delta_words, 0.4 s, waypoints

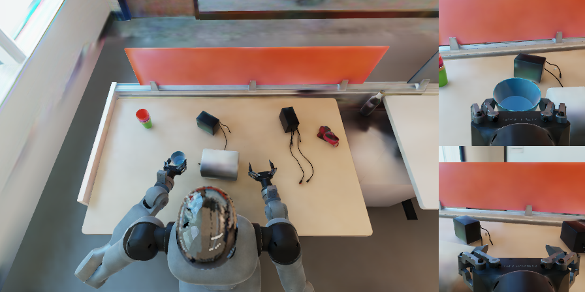R 185 1174 512, -14 24 96, 99 -1 15, 102. L -243 1170 528, 18 48 86, 98 -2 -20, 75. Camera 1366, -2 89 46, 100 2 0

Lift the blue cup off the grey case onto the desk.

L left 66 down 57 near 7 ccw 5 close 13
